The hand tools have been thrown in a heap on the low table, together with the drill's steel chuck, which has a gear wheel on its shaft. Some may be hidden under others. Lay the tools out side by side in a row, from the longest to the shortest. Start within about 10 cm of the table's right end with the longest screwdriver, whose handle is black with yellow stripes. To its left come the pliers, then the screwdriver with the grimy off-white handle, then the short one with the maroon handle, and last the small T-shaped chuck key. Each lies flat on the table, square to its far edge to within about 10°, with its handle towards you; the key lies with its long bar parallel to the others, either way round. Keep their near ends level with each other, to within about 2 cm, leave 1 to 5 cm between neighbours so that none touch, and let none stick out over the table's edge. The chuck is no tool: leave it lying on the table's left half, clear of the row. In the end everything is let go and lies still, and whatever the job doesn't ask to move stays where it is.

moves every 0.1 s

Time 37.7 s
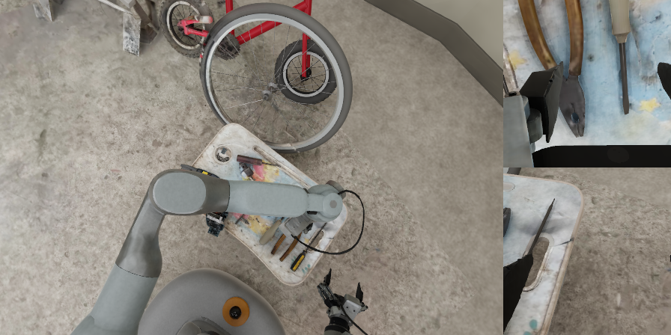C577 R577736219538558572589499454092e560694074 L536750260488599490436500577064e461644271

hold
hold
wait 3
L494502511503503496478
L488503523507505491478
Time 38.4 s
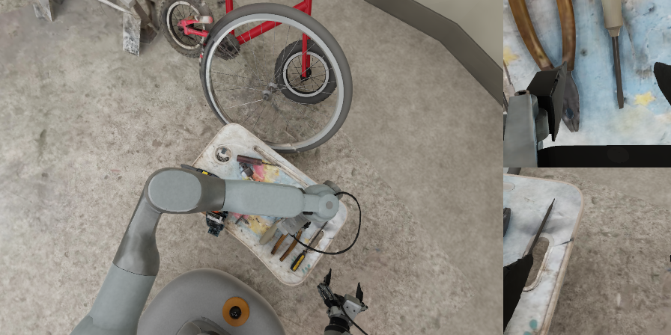C577 R577736219538558572589499454092e560694074 L534750264492600495438499578054e458642272

L477503537510514489483
L472503544511525490494
L464502556512529495500e487432492
L459503563512531497500e478457495
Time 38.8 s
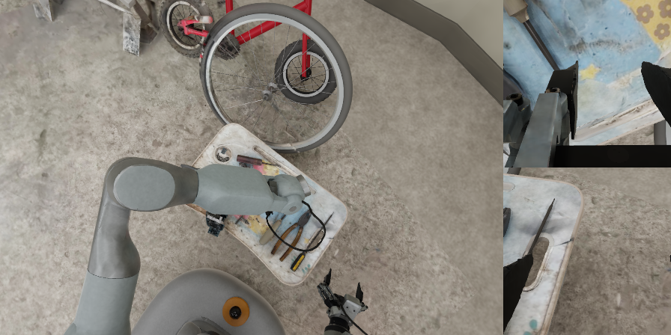C577 R577736219538558572589499454092e560694074 L526752284508599510467493594043e447626274

L456504566508531500500
L458505563504531501500
L460504565500530502500
L459503567496529504500e507489496
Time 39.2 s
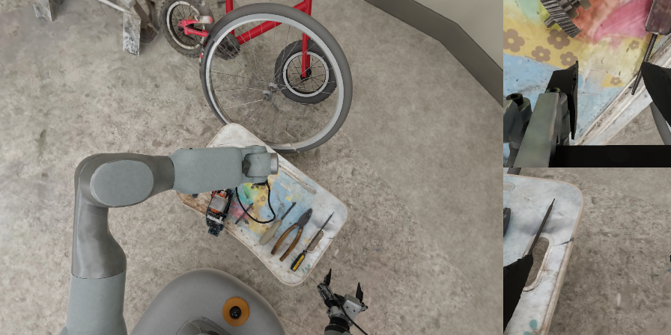C577 R577736219538558572589499454092e560694074 L512754305513599508509491599043e439623274

L466501556493519506500e523496496
L475497546492508507500
L491497526496502504500
L497499514
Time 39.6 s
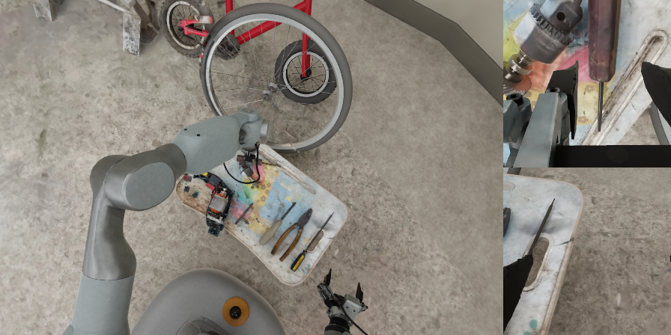C577 R577736219538558572589499454092e560694074 L504754319507600499522500597043e446624273

hold
hold
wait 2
L502513499
L503526498
